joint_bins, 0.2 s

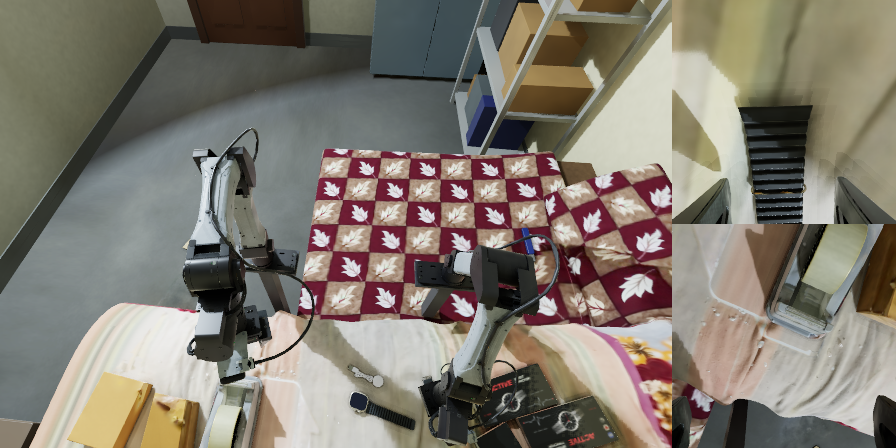R joints 11 84 82 -72 4 -14, 300 -233 304, 26 -2 -96, 39 -91 13, 90. L joints -9 118 61 -33 -1 -28, 322 231 42, 0 1 -100, 33 -94 -1, 51. Camera 448 -17 1025, -55 -5 -84, -9 100 0

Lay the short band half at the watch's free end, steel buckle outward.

100 122 147 114 117 127 245 128 129 128 129 128 129 128
